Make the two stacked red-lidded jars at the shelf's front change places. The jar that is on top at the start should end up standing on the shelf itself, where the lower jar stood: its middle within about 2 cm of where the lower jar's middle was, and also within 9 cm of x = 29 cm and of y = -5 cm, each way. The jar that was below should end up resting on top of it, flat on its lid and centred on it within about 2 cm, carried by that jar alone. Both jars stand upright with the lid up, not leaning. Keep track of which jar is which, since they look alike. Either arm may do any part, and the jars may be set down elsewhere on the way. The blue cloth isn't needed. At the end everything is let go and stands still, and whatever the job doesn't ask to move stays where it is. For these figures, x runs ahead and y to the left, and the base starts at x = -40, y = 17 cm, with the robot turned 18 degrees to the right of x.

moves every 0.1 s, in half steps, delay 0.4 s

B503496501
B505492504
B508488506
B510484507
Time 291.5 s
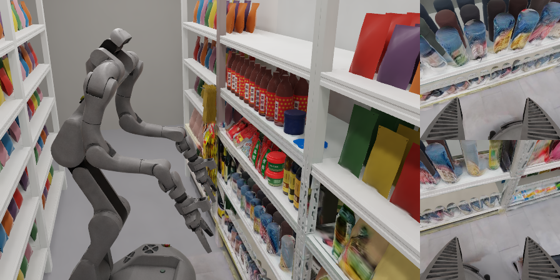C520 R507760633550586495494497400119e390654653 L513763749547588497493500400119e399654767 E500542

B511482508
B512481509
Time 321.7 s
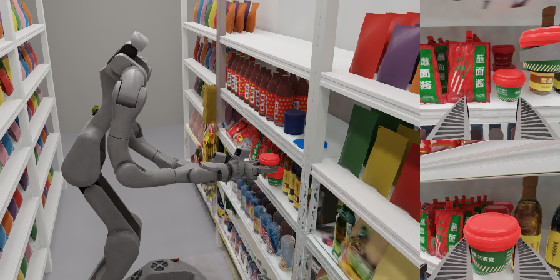C520 R574682676579515560560501420082e424655605 L558703697597515521521500402093e411654722 E500542

R511502529 L490500515
R513502528498502500490 L495506508
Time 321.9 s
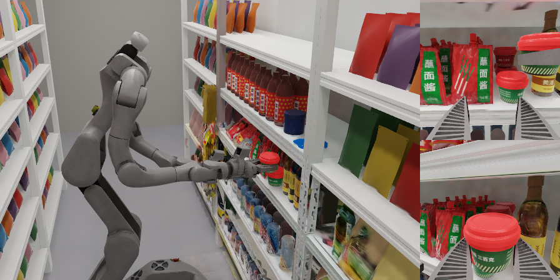C520 R575682678579516559560501420082e425655606 L557701699597515520521500402093e409654724 E500542

R508500517 L498508504
R508500515 L498508502
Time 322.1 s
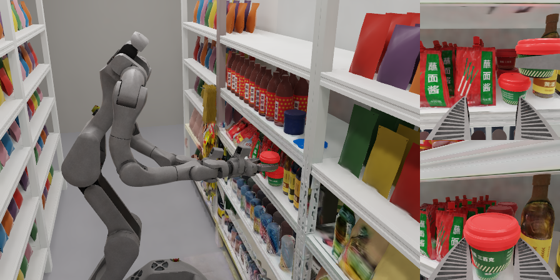C520 R576683681580516559559501419082e426655609 L556699701597515519519500402093e406653726 E500542

R512504515 L498508502
R512502517 L498506502
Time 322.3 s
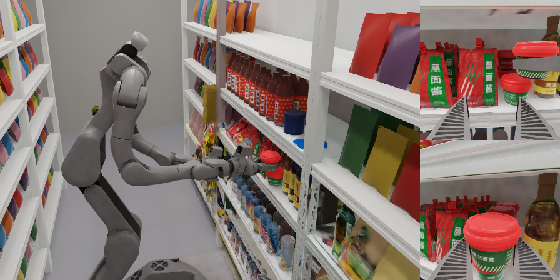C520 R577683684580516558559501419082e427655610 L555699702597515519519500402093e405652727 E500542

R512500515 L498506502
R513502513 L498504502
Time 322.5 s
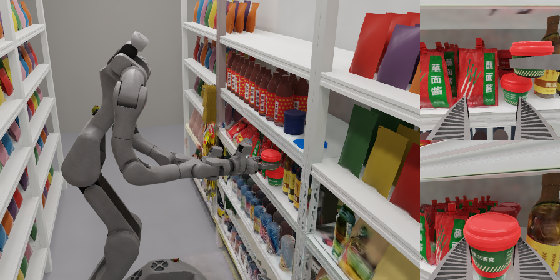C520 R578682685580516558558501419082e428655612 L555699702597515519519500402093e405652727 E500542

R511502511
R509500511
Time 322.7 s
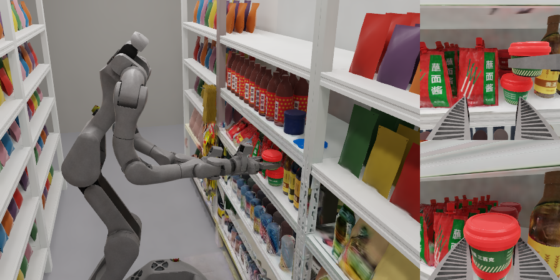C520 R579683687580516558558501419082e429655612 L555699703597515519519500402093e405652727 E500542

R509502511
R507504511
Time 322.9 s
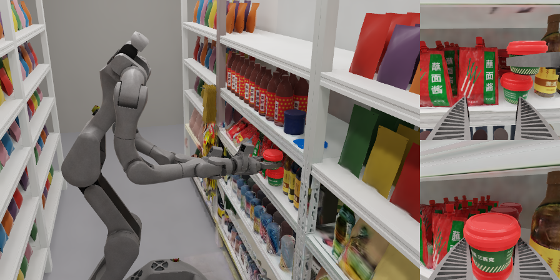C520 R581683688580516558558502419082e431655613 L555699703597516519519500402093e405652727 E500542

R507502511
R505500511
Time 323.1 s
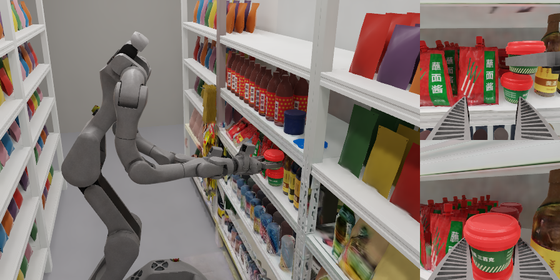C520 R582683688580516558558502419082e432655614 L555699703597516519519500402093e405652727 E500542

R505500509
R505500509
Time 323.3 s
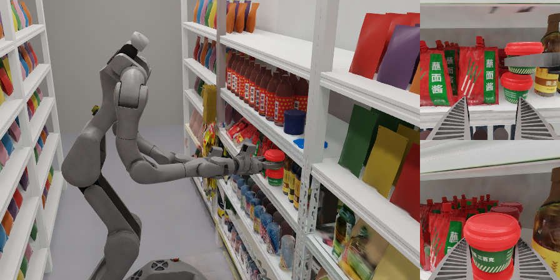C520 R583684689580517558558502419082e433655614 L555699703597516519519500402093e405652727 E500542

R503500506
R501500506
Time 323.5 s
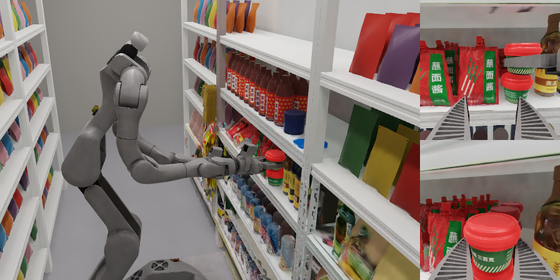C520 R583684690580517558558502419082e434655615 L555700703597516519519500402093e405652727 E500542

R499502506
R499502506
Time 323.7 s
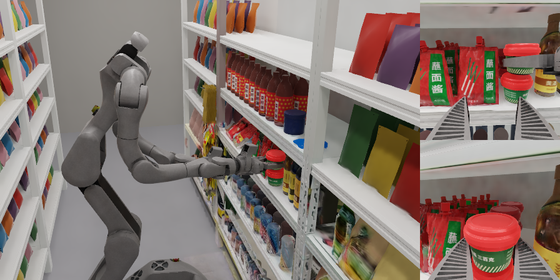C520 R584684690580517558558502419082e435655615 L555700703597516519519500402093e405652727 E500542

R499502506
R501502506
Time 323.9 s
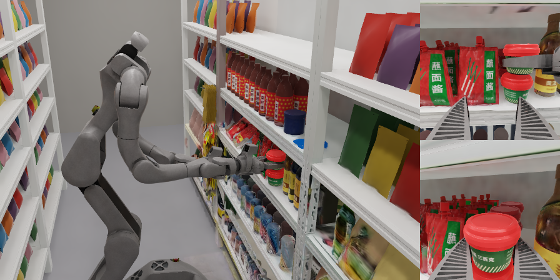C520 R585685690580516558558502419082e435655615 L555700703597516519519500402093e405652727 E500542

R501504506
R499504506
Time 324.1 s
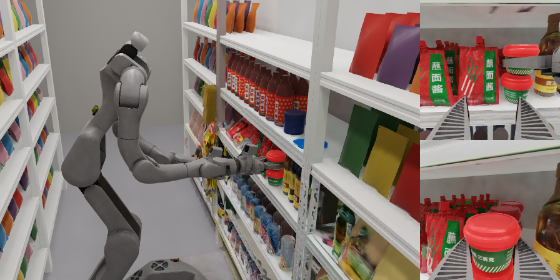C520 R585685690580516558558502419082e435655615 L555700703597516519519500402093e405652727 E500542

R499502506
R499502506
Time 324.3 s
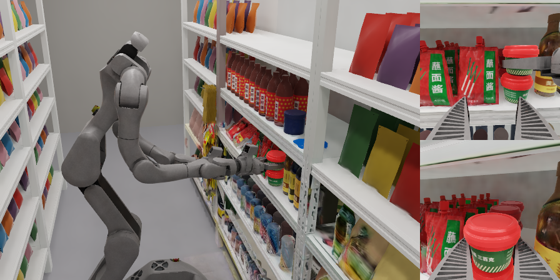C520 R585685690580516558558502419082e436655616 L555700703597516519519500402093e405652727 E500542

R499502506
R499502506
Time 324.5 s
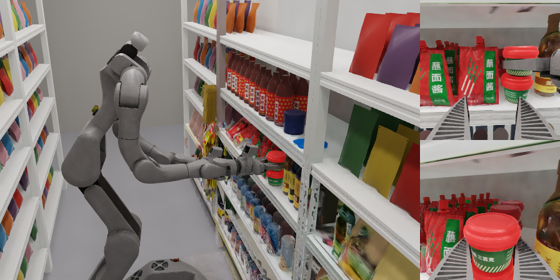C520 R585686691580516558558502419082e436655616 L555700703597516519519500402093e405652727 E500542

R499502506
R500500504
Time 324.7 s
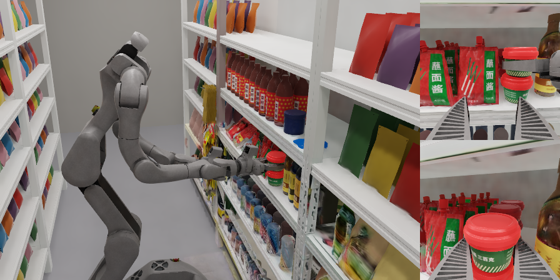C520 R585686691580516558558502419082e436654616 L555700703597516519519500402093e405652727 E500542

R498498504
R498498504
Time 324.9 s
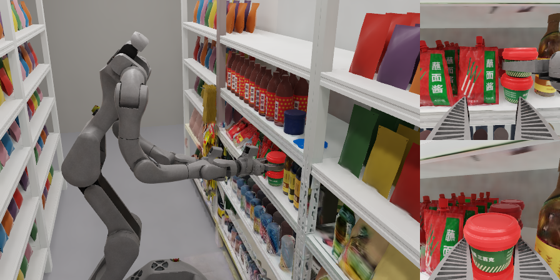C520 R585687691580516558558502419082e436654616 L555700703597516519519500402093e405652727 E500542

R498498504
R498500504
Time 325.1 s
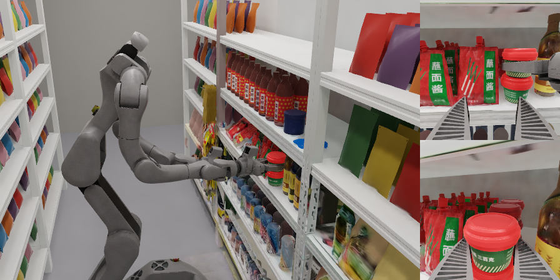C520 R585687691580516558558502419082e437654616 L555700703597516519519500402093e405652727 E500542

hold
hold
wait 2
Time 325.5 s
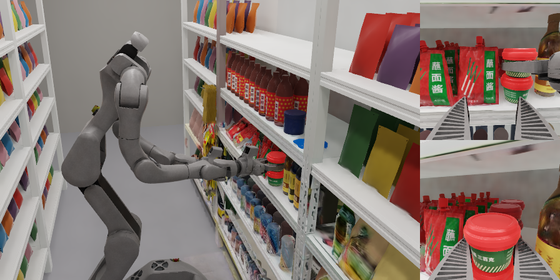C520 R585687691580516558558501419082e437654616 L555700703597516519519500402093e405652727 E500542

R500500502498500498514
R500500502498500498514
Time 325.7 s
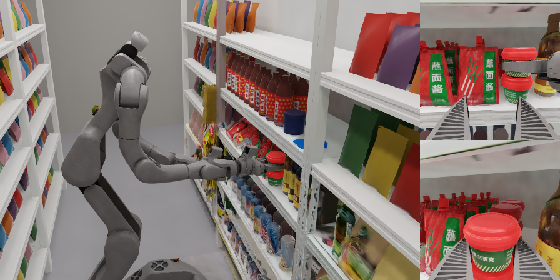C520 R585687691580516558558501419082e437654616 L555700703597516519519500402093e405652727 E500542

R500500500500500500513
R500504498
R496504496
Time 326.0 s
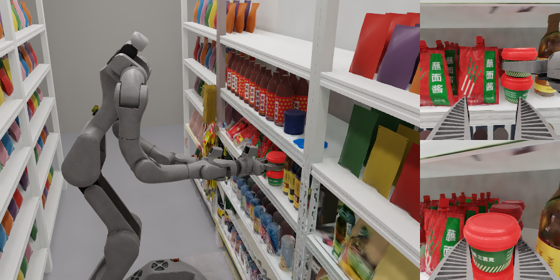C520 R585687691580516558558501419082e437654616 L555700703597516519519500402093e405652727 E500542

R493502493
R487504491
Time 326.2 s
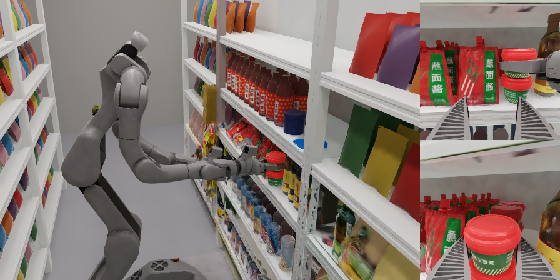C520 R585686692580515558558500419093e437654616 L555700703597516519519500402093e405652727 E500542

R483508488
R480508484
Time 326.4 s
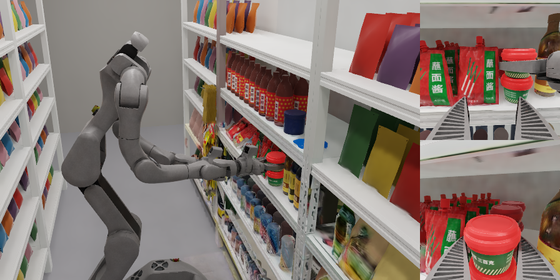C520 R585686692580515558558500419095e436654616 L555700703597516519519500402093e405652727 E500542

R476508479
R476510477
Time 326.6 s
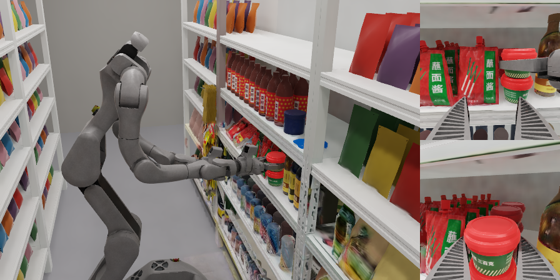C520 R585685691580515558558500419095e436655616 L555700703597516519519500402093e405652727 E500542

R476510477
R476508477
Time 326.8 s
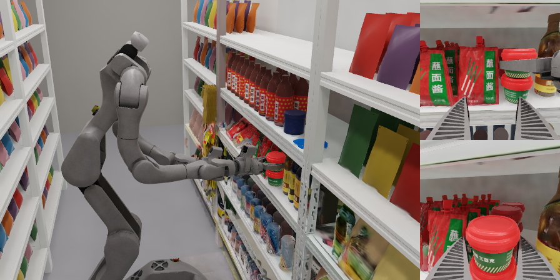C520 R583685691580515558558499419095e434655615 L555700703597516519519500402093e405652727 E500542

R476508477500502500500
R476506479
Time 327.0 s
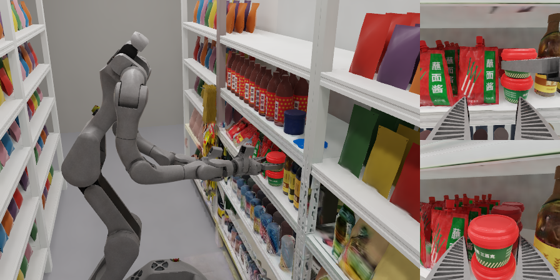C520 R581685689580515558558499419095e432655614 L555700703597516519519500402093e405652727 E500542

R478502478
R488502481
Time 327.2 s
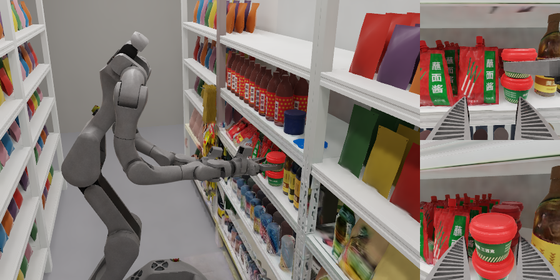C520 R579685688580515558558499419095e430655613 L555700703597516519519500402093e405652727 E500542

R490502485
R488498485
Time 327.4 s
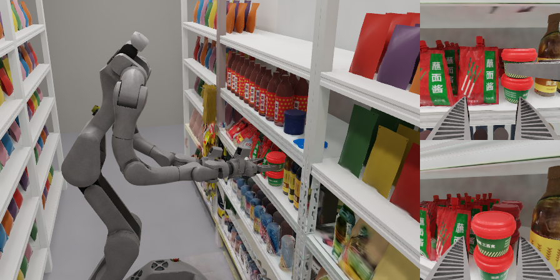C520 R576686686580515558558499419095e427655611 L555700703597516519519500402093e405652727 E500542

R488498483
R484498482
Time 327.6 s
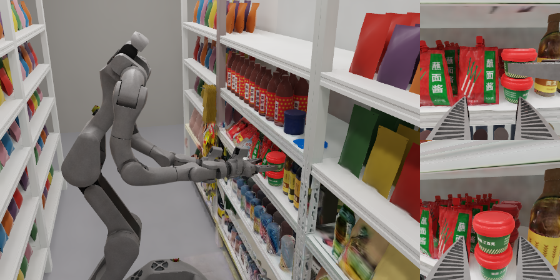C520 R574685685580515557558499419095e425655611 L555700703597516519519500402093e405652727 E500542

R482494482
R480494482
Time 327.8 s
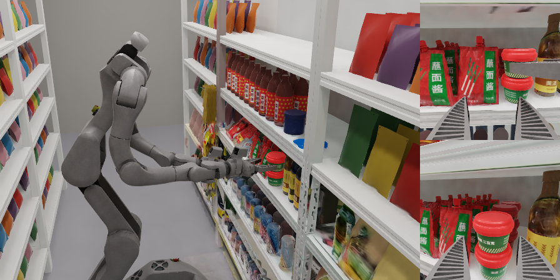C520 R573684684581514557558499419095e424654610 L555700703597516519519500402093e405652727 E500542

R480492482
R480492482
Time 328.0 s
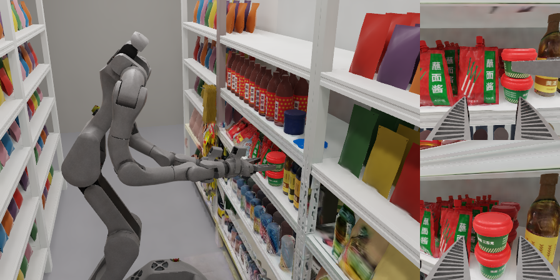C520 R572683683581514557558499419095e422654609 L555700703597516519519500402093e405652727 E500542

R480494482
R487500487
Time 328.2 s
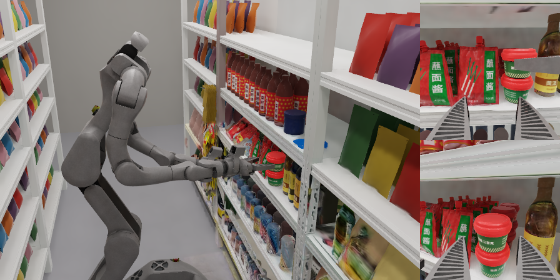C520 R571682682581514557558499419095e420654608 L555700703597516519519500402093e405652727 E500542

R495506491
R499506494
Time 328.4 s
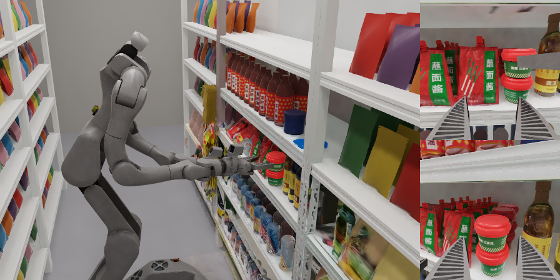C520 R569680681581514557558499419095e418654607 L555700703597516519519500402093e405652727 E500542

R499506494
R499506494
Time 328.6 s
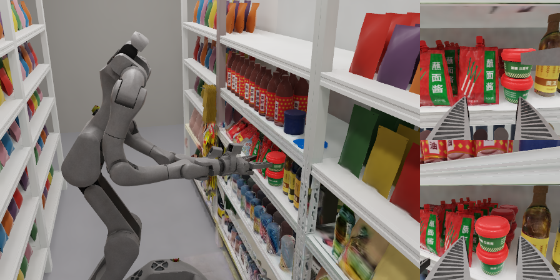C520 R567679680581514557558499419095e417653606 L555700703597516519519500402093e405652727 E500542

R499506494
R500504496
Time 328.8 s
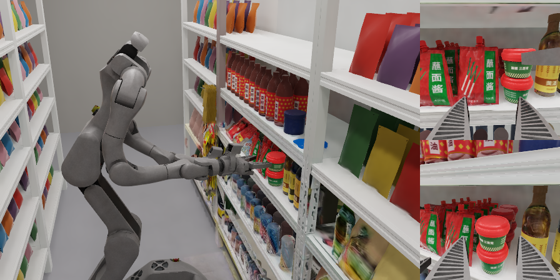C520 R567679679581515557558499419095e416653606 L555700703597516519519500402093e405652727 E500542

hold
hold
hold
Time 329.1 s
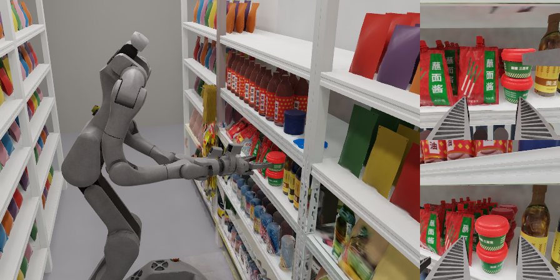C520 R567679679581515557558499418095e416653606 L555700703597516519519500402093e405652727 E500542

hold
hold
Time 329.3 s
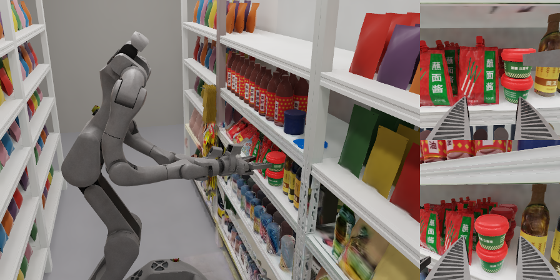C520 R567680679581515557558499418095e416653606 L555700703597516519519500402093e405652727 E500542

hold
hold
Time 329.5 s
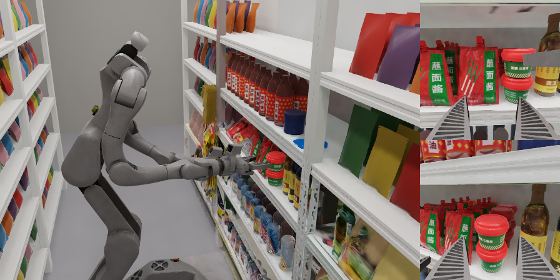C520 R567680679581515557558499418095e416653606 L555700703597516519519500402093e405652727 E500542

hold
hold
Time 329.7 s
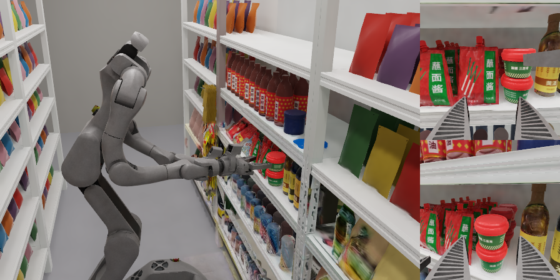C520 R567680679581515557558499418095e416653606 L555700703597516519519500402093e405652727 E500542

hold
hold
